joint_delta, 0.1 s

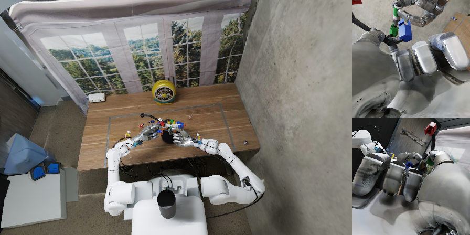R joints -69 -59 -3 -127 140 -37 -7, 413 -32 364, 26 68 69, -2 -71 70, 13, tips -33 -154 235, -33 -176 236, -11 -149 138, 8 -150 135, 27 -154 126. L joints 64 19 -12 -126 -70 61 -15, 449 38 359, -7 -82 56, 47 -53 -71, 6, tips -48 159 228, -48 174 229, -27 152 133, -6 155 129, 17 164 122. Camera -182 -35 1406, 55 -3 -84, -7 -100 -1

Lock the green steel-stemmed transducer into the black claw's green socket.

R508496504499478498500487r500500500 L500500500500500500500494t500499500r500500500
